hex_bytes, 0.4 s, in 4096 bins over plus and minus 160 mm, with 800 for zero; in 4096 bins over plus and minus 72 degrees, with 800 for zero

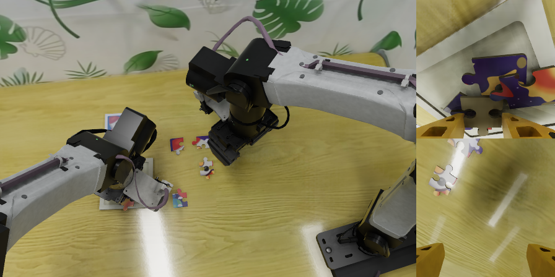R 63 649 273, 0 100 -1, 75 0 66, 66. L -181 733 226, -15 97 19, -44 11 -89, 29. Camera 753, 0 92 40, 100 0 0

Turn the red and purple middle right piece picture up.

8008008008008008004A37DD7E569A7AC7FF813B96
